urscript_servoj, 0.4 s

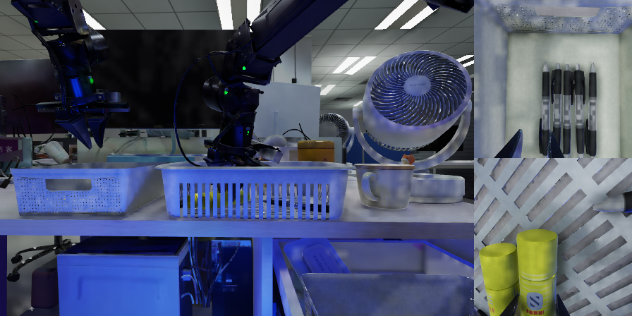R joints 34 142 128 -57 3 83, 463 12 26, 28 13 -95, -71 -65 -29, 23. L joints -3 117 105 -48 -2 -1, 504 283 123, 46 0 -89, -1 -100 0, 19. Camera -31 -9 103, 100 1 -2, 1 -100 0
servoj([0.5871, 2.4728, 2.2275, -0.9885, 0.0555, 1.4553]) # right
rq_move(188) # right
servoj([-0.0446, 2.0429, 1.8248, -0.8368, -0.0314, -0.0250]) # left
rq_move(201) # left

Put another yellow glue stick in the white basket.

servoj([0.5869, 2.4705, 2.2578, -1.0298, 0.0568, 1.4545]) # right
rq_move(255) # right
rq_move(198) # left
